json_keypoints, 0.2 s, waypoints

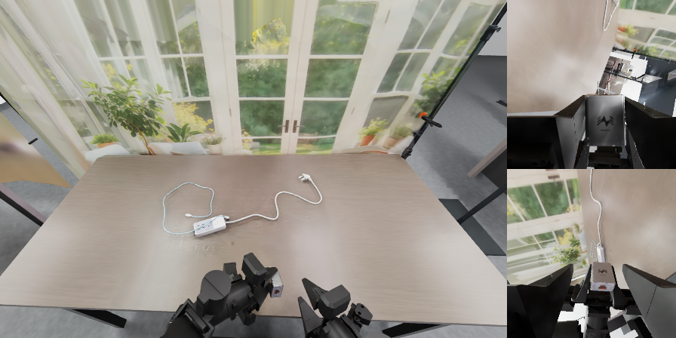R 233 -125 147, 84 47 -29, -35 4 -94, 63. L 272 -51 119, 52 -80 -31, 37 -12 92, 38. Camera 92 -4 693, 72 2 -70, 4 -100 1
{"right": {"points": [133.2, -181.0, 181.5, 247.9, -126.5, 185.7, 219.1, -123.5, 107.5]}, "left": {"points": [210.1, 44.4, 156.6, 282.8, -54.8, 146.0, 261.2, -47.8, 92.4]}}

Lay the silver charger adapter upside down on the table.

{"right": {"points": [133.8, -177.8, 179.9, 247.5, -120.9, 183.9, 217.3, -117.9, 104.9]}, "left": {"points": [209.7, 47.1, 156.6, 280.1, -51.9, 143.9, 263.0, -48.0, 101.5]}}
